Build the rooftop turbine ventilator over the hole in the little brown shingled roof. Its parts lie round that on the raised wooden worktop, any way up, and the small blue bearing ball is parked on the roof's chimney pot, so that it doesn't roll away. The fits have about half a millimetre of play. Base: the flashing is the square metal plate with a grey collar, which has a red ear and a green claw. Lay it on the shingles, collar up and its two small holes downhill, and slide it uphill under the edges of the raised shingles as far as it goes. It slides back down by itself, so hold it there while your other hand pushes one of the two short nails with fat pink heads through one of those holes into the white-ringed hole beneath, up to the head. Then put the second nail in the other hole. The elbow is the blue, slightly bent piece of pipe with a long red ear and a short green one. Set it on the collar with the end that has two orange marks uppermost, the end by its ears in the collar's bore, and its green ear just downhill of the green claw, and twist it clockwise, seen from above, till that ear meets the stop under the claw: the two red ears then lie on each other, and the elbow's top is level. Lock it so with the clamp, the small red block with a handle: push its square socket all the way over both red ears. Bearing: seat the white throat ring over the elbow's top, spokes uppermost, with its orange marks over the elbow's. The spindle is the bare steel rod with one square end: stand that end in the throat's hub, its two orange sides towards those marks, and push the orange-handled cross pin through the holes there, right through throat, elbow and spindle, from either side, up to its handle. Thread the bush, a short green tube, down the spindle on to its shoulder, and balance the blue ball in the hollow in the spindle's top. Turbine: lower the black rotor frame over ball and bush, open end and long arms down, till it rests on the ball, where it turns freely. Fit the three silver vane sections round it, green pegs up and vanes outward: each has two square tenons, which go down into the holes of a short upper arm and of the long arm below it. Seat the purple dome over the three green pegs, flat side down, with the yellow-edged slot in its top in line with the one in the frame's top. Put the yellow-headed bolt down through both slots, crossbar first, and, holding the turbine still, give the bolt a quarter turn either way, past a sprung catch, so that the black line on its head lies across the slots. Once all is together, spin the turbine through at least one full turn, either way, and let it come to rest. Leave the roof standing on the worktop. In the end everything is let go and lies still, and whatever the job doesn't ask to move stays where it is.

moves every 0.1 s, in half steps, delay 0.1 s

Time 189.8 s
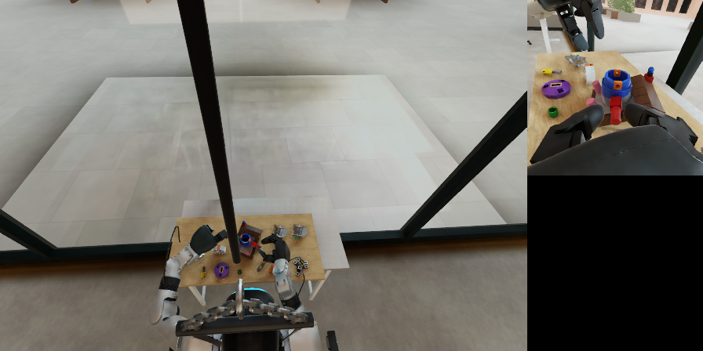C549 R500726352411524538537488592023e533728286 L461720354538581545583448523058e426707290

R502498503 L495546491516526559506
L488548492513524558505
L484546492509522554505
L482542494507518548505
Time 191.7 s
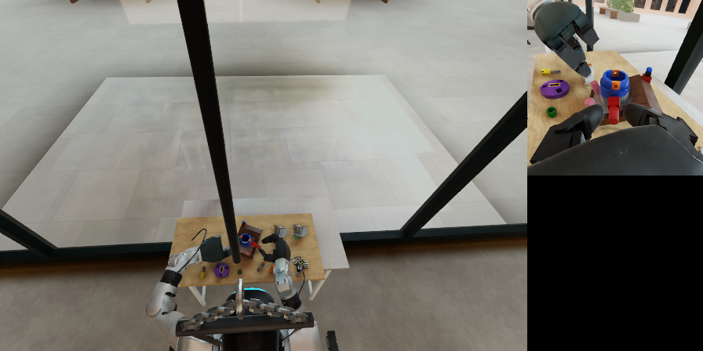C549 R501726353411524539537488592023e533728287 L456733352501587549600500498060e425703293

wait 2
L500512500
L502520499
L500526500
L498528497
L498526497
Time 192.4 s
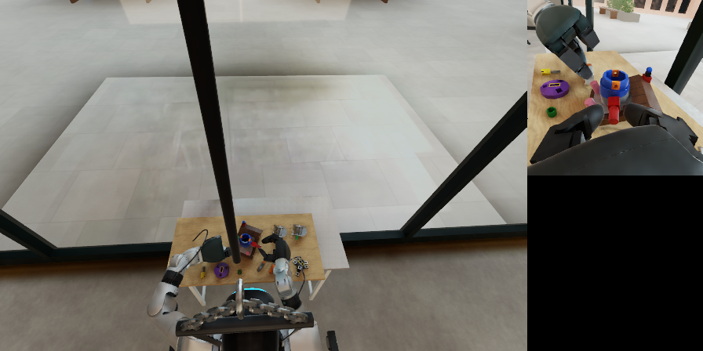C549 R501726353411524539537488592023e533728287 L456735352503587550600498498060e426704293

L496526495
L499526496
L499526496
L499520496
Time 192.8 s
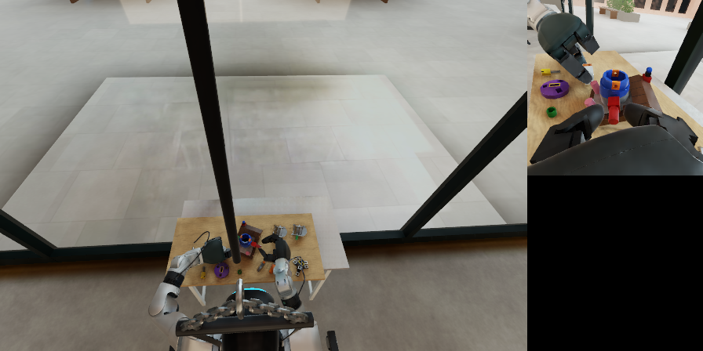C549 R501726353411524539537488592023e533728287 L457738352502587550600498498060e426705293

L496514495
L496510495
L499510496
L499510496497502502460
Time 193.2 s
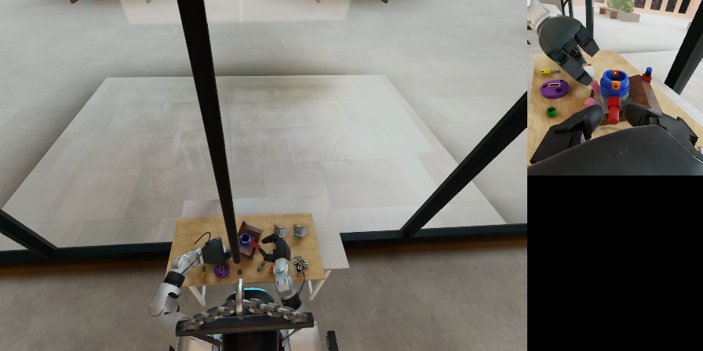C549 R501726353411524539537488592023e533728287 L456739352502587550600498498060e426705293

L499510496497502502460
L499508496498500501460
L499506496498500501460
L500504497498500501460
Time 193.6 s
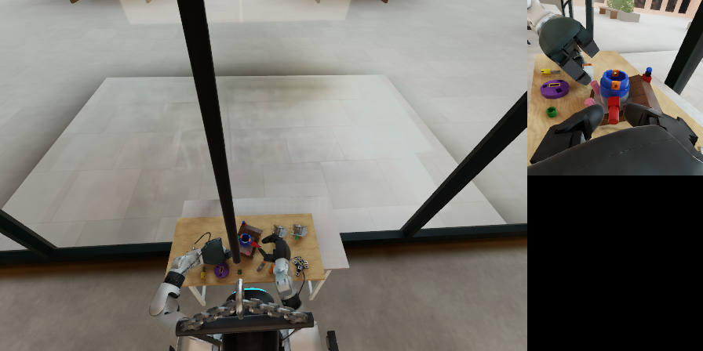C549 R501726353411524539537488592023e533728287 L456739352503586550600498498049e426705293

L499504496497500502460
L499506496
L500504497
L499504498
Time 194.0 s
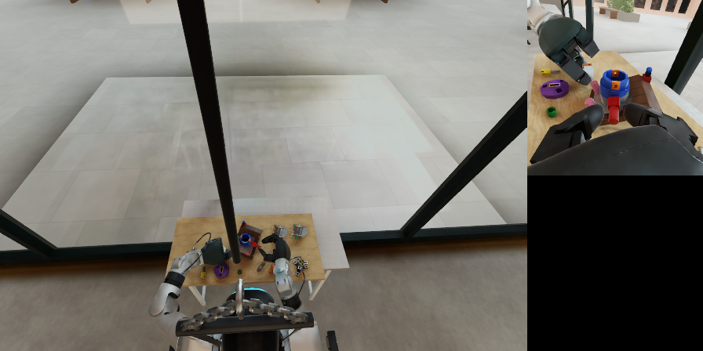C549 R501726353411524539537488592023e533728287 L456739352502586550600499498049e426705293

L498504497
L499504498
hold
L499504498
L499504498
L499490498
L499476498
L513430507509492493490
L530384522522484483490
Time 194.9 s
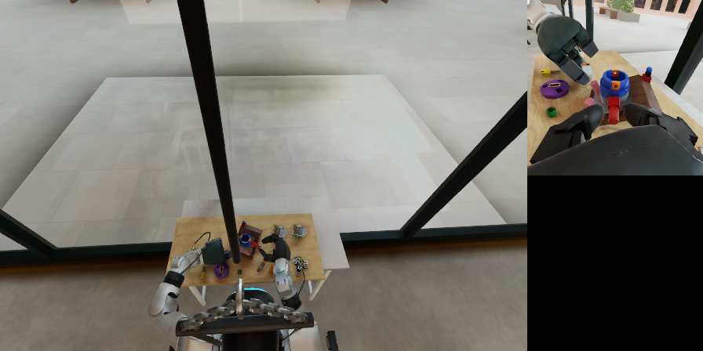C549 R501726353411524539537488592023e533728287 L456738351499588548600502499049e426705293

L540356527526468469490
L538356526523456461490
L528370519511448453490
L516390513497448448490
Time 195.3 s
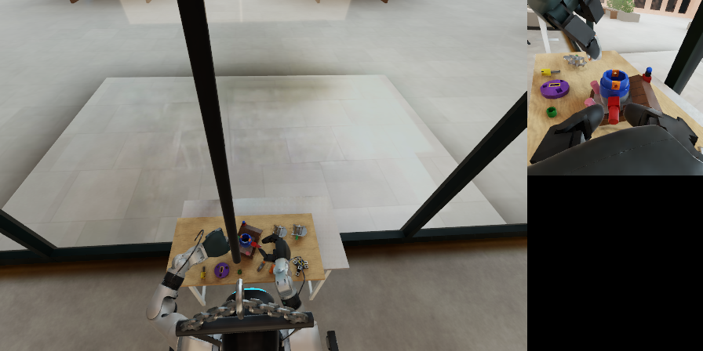C549 R501726353411524539537488592023e533728287 L462717355501582557597485521049e425705292

L505412509485452446490
L496432508477456445490
L496456508469462445490
L496466511465464446490
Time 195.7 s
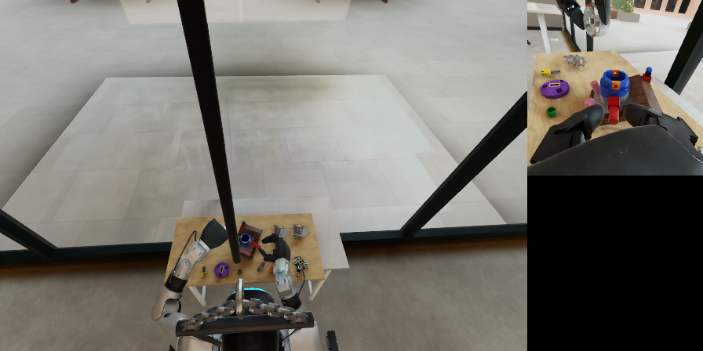C549 R501726353411524539537488592023e533728287 L463708355512589545579464550049e428707293

L502480512461470447490
L503486513458474447490
L507496515455478446490
L512500516453482448490
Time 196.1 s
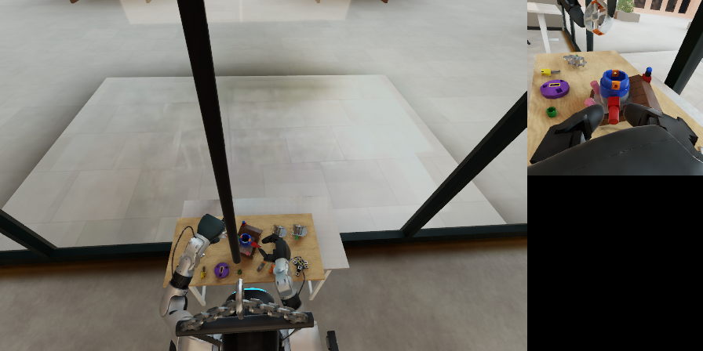C549 R501726353411524539537488592023e533728287 L464707356530592526561460569049e432709296

L521508517452484449490
L526512517450486450490
L535514515447490453490
L541516513446492454490
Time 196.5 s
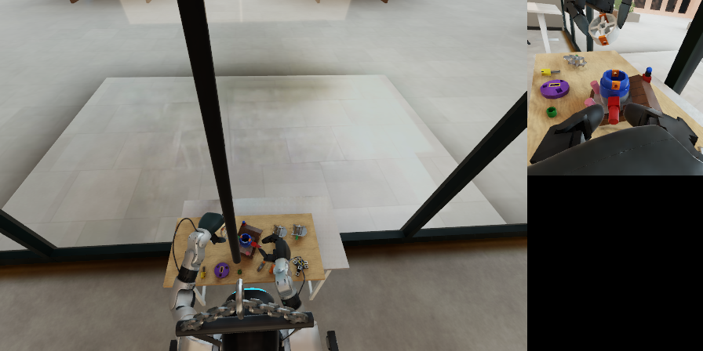C549 R501726353411524539537488592023e533728287 L470711359558581498543472586049e438710301

L549522510445494457490e551500529
L555524508445494459490e552498527
L548520506452496469490
L539516505461496477490
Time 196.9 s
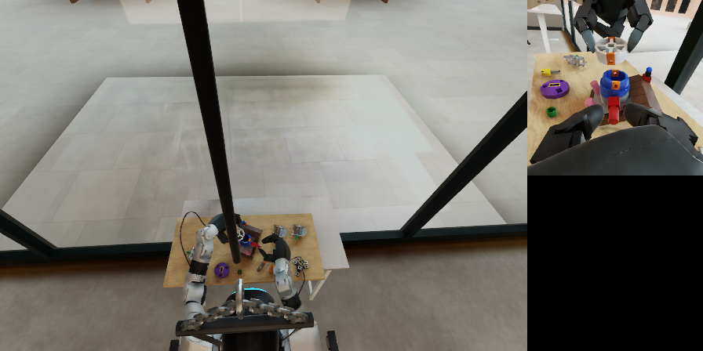C549 R501726353411524539537488592023e533728287 L478715359574563477537490592049e445710305

L530512502475498484490
L521508501485498491490
L512498503496498495490
L508490504
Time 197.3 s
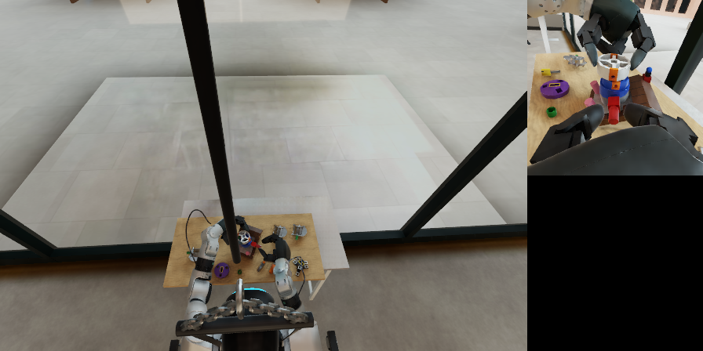C549 R501726353411524539537488592023e533728287 L483719359580552468536503593049e449710306

L505488503
L504488505
L504488505
L504488505
L505490503
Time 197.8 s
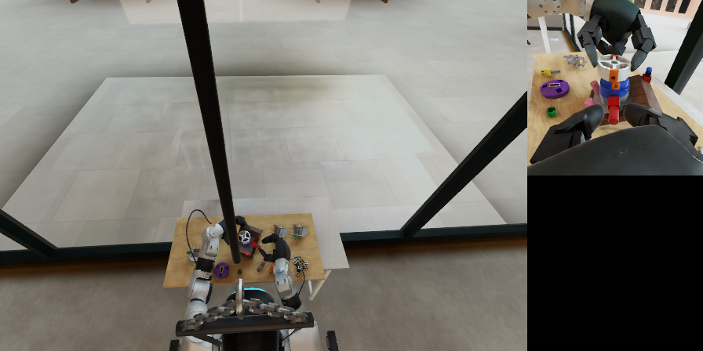C549 R501726353411524539537488592023e533728287 L483719359580551468535503594049e449710307

L504492502
L503496500
hold
hold
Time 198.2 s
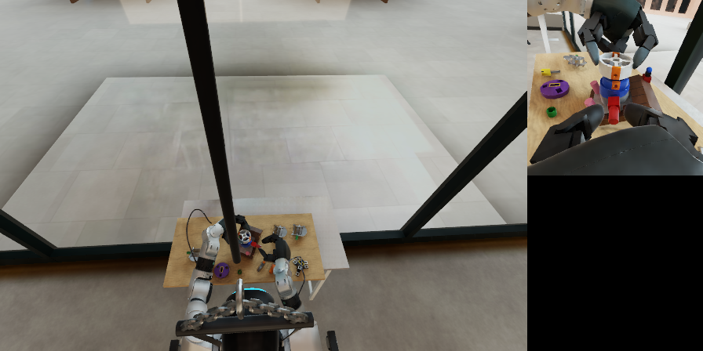C549 R501726353411524539537488592023e533728287 L483718359580551469535502594049e450710307

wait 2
L501504502497500500490
L501508502496500498490
L501508502
L500506500
L500504500
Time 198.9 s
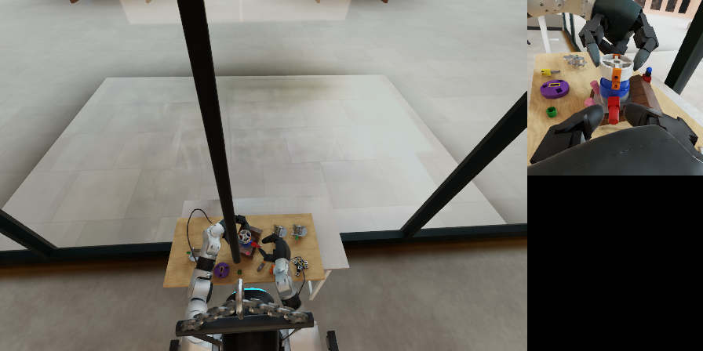C549 R501726353411524539537488592023e533728287 L484719359581550468535503594049e450710307

L500506500
L500508500
L500510500
L499512498
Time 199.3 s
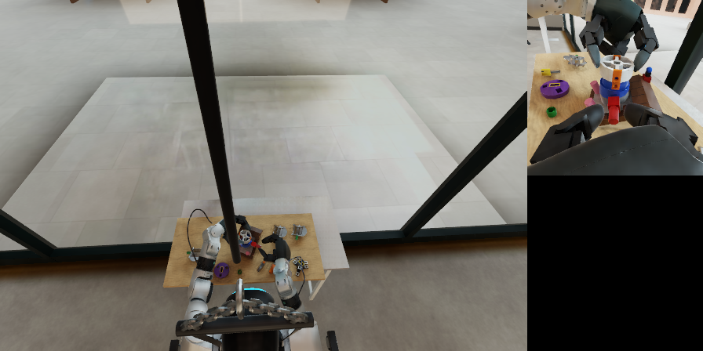C549 R501726353411524539537488592023e533728287 L484719359581550469535502594049e450710307

L499512498
L499512498
L499512498
L499514498
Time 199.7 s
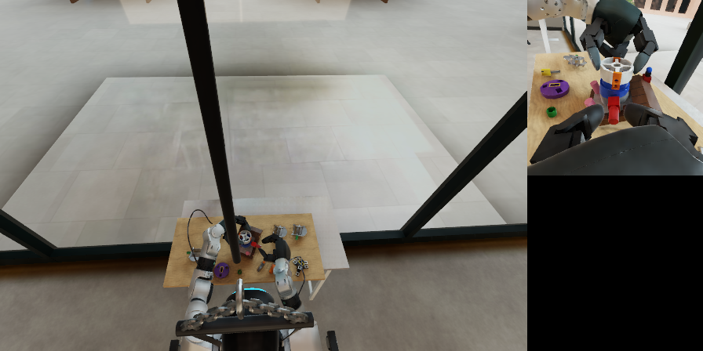C549 R501726353411524539537488592023e533728287 L484720359581550469535502594049e450710307

L499516498
L499518498
L499520498
L499516498
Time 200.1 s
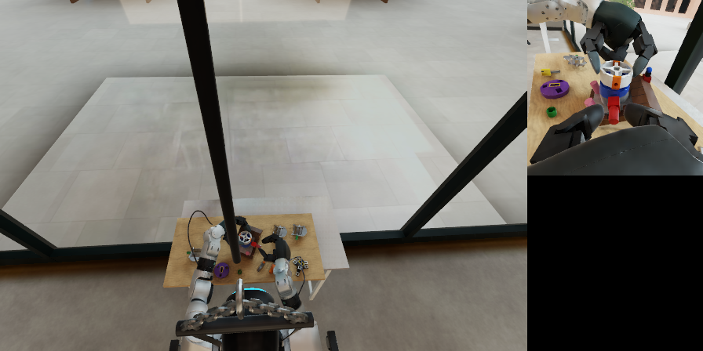C549 R501726353411524539537488592023e533728287 L484722360581550469535502594049e450711306

L499510498
L499506498
L498506497
L498506497
L499506498
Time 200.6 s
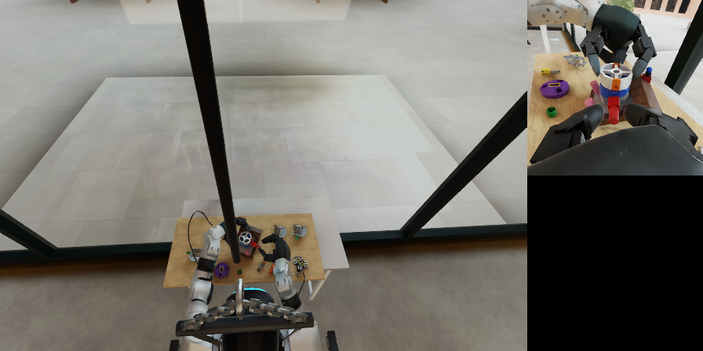C549 R501726353411524539537488592023e533728287 L484723359581550468535502594049e450711306

L499504498
L499504498
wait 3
R494478502513492494500 L499502498500500500520
R491458505526484487500 L499502498499500498520
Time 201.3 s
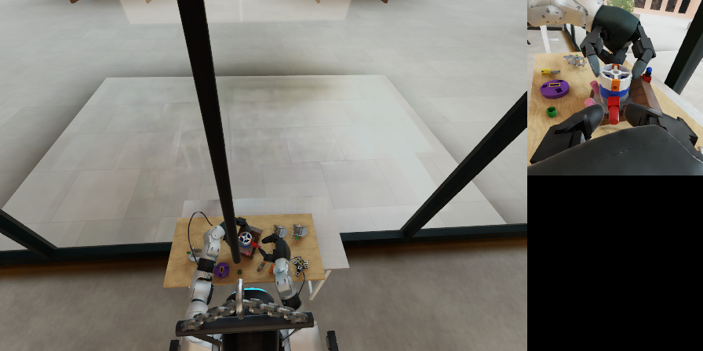C549 R501725353411524539537487592023e534727287 L484723359581550469535502594049e450711306

R480446501537470476500 L499502498499500498517
R473444496541464468500 L498500501500500500511
R471458490539460459500 L500498503500500500508
R469470484536460456500 L500496503500500500507
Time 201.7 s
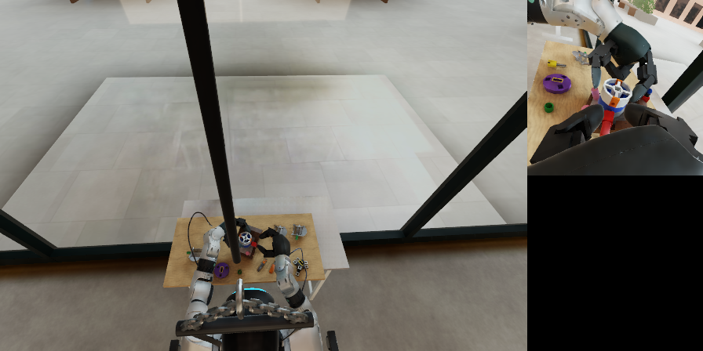C549 R498717353410534527513462591023e541724292 L484724359581549468535504594058e450711306

R474488480533460451496 L492488506503500500506
R474498477529462449500 L485480510503502500505
R481510476524464443500 L473474514502502499505
R488518479520468441500 L467472516502500499505
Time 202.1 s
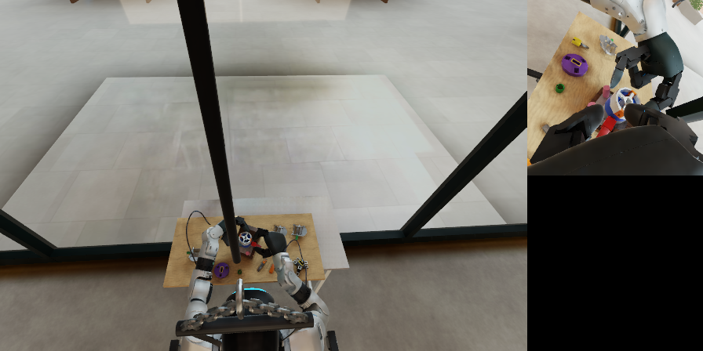C549 R494716349419557514477448582023e549718297 L481722360580551468535503593059e449710307

R498528481517470438500 L463464501506498495505
R501534482514472438500 L464454487512500493505
R512540486510476436500 L451448464525496493505
R520546489509480434500 L439448452531492494500
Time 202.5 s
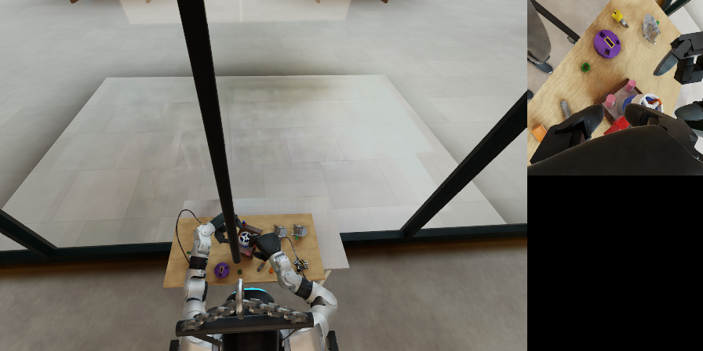C549 R493722345444583505443458571023e553711301 L474716359582551472534497594059e444710304

R532550492508484433500 L429452436537486501500
R540550496508488433500 L427452430538482506500
R540544499506492439500 L436460428536482513500
R541538503505494445500 L443470431531482516500
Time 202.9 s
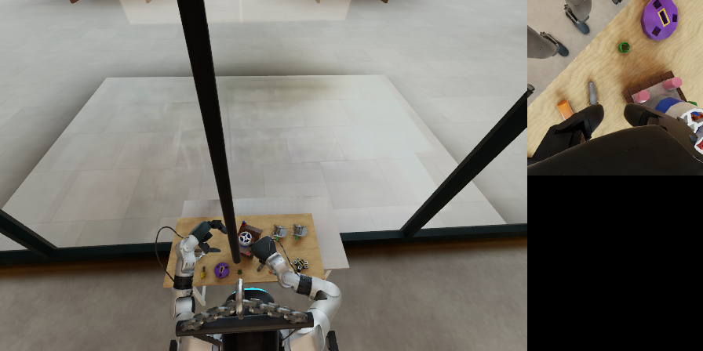C549 R498731343476597503425479563023e555706304 L462711349582556488527481595060e436716294

R538532506504498456500 L457484442524486517500
R535528508503500465500 L466496453520486515500
R522514511505502481500 L479500476512490508500
R513500513505502491500 L487498493507494505500
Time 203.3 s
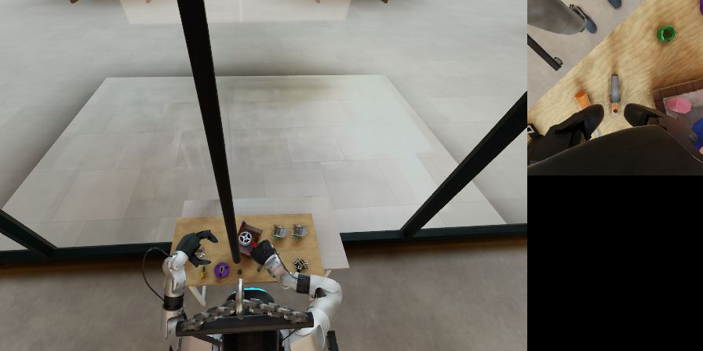C549 R504738341503600502420501559023e555703306 L455710338577564502522471593060e432719283

R506492513506502498500 L491498502
R506490513506504501500 L493502501
R506490513506504501500 L493502501
R506490513506504501500 L493502501
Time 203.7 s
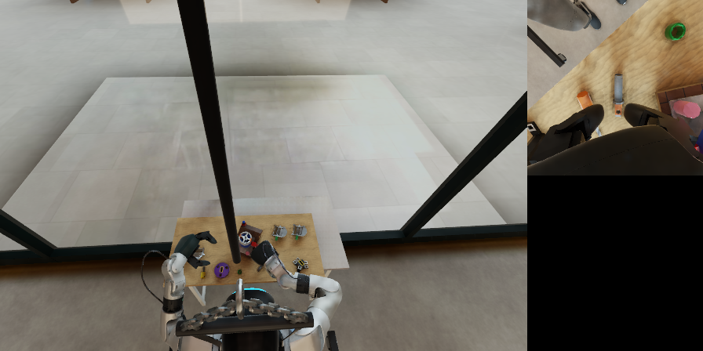C549 R504738341504600503419502559023e555703306 L455709338576564503522470593060e431719282

R504490512 L493502501
R502492509 L496504501
R501496504 L497502500
hold
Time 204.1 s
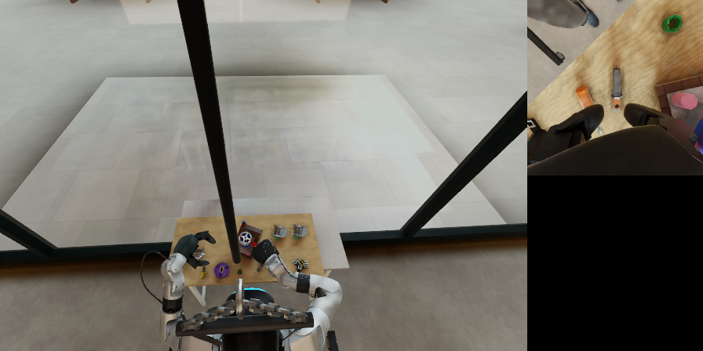C549 R505737343504600504420500560023e555703306 L454709338576565504521470593060e431719282

hold
hold
R500510503498500501500
R501518504
R500524503498500504500
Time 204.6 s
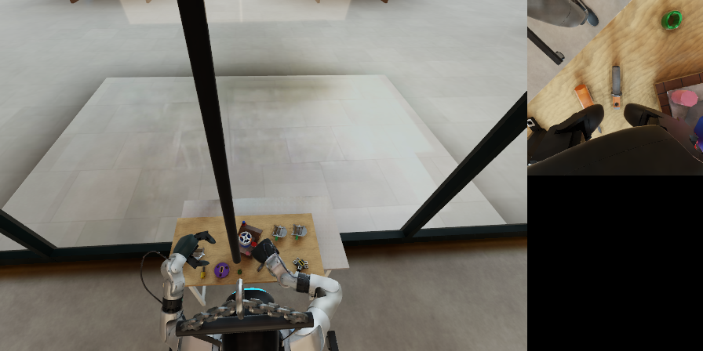C549 R505738344504600506421500561023e555703306 L454709338576565504521470593060e431719282

R498522497495500504500
R496522495495500504500
R496520495
R496522495
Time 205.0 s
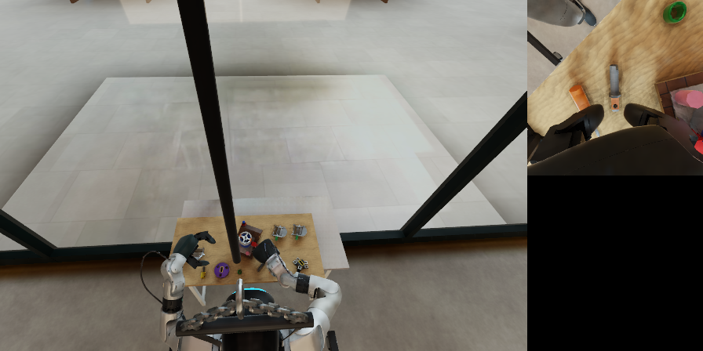C549 R505741345503600505421499561023e554705305 L454709338576565504521470593060e431719282

R496524495
R497520492
R497514492
R497508492
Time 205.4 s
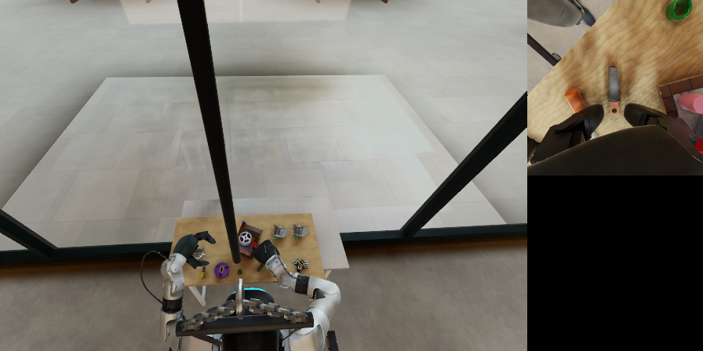C549 R505743345502600505421499562023e554706305 L454709338576565504521470593060e431719282

R497508492
R497508492
R497508492496498501478
R497506492496498501478
R498504494497498500486
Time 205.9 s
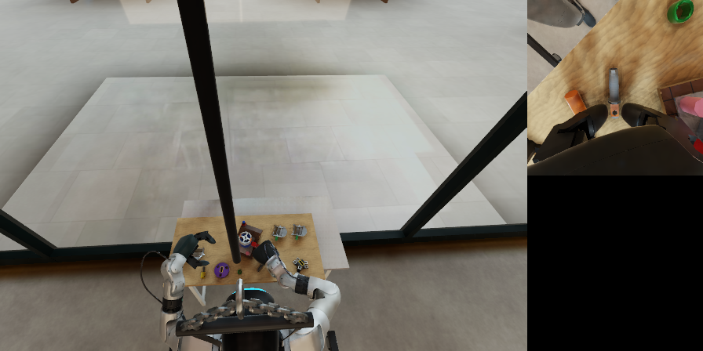C549 R505743344502600504421499561008e554706305 L454709338576565504521470593060e431719282

R499504496
R499502496
R499502496
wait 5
R500488500
R501476502
R486430501504500518496 L515484509508506491495
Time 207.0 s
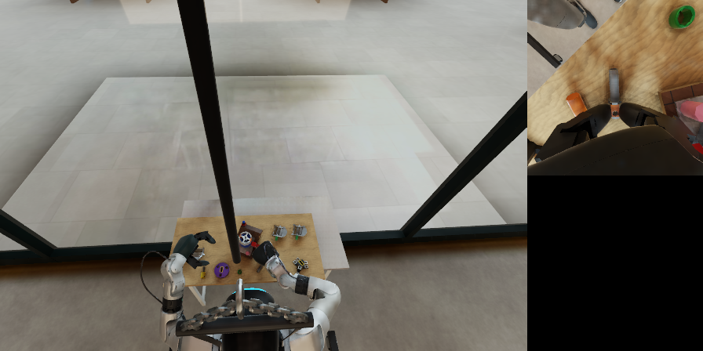C549 R505743343503600502420501560008e554706305 L454709338576565504521470593060e432719282

R472384507510502535496 L530466515516514482495
R464350506518500552496 L550452524525524467488
R467340503522498557496 L562448527529528459489
R474336500527498560496 L567444526532530454482
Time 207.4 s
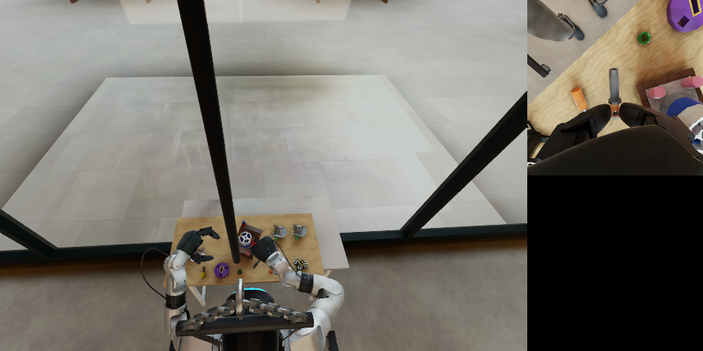C549 R501727342484599505421484559008e556703305 L460703341584554503524458588055e435720286

R479332499531498562496 L566440522532530454487
R490344500532504566496 L564438516531528450483
R500352503532506569496 L561436513530526448488
R509374511526512571496 L556434509527524448484
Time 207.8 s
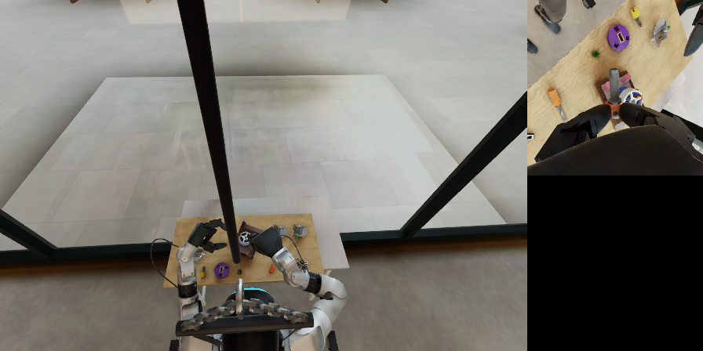C549 R496699342446582520435445553008e557702304 L472692346597524496519434572034e445721294

R511388517520514571496 L552434507527522448488
R514410527512520570496 L545440502523518451492
R516430533506522569496 L542446498519518457500
R514454537500522561496e447544504 L538456496514514466500
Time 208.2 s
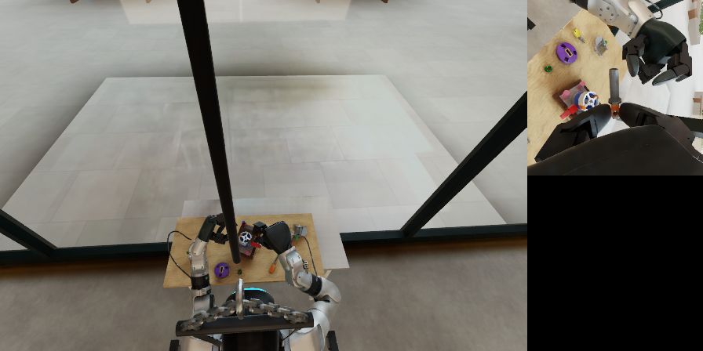C549 R496683344420551531469420551008e553708304 L479682347599495488504421561024e454721298

R509472541494520553496 L539464495512514473500
R504484538493518539496 L528478493507510487500
R499492534494516531496 L519486495506506495500
R500496523497512515496 L515492493504506499500
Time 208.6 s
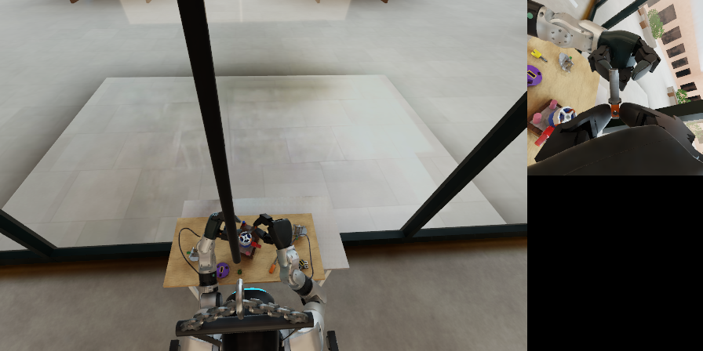C549 R495680349412532534493418557008e545713304 L482679347598485485497419558024e458720299

R501496514501508507496 L513492494504506499500
R505496509503506500496 L515492493503506500500
R504494505 L515492493503506500500
R502494503 L511494494
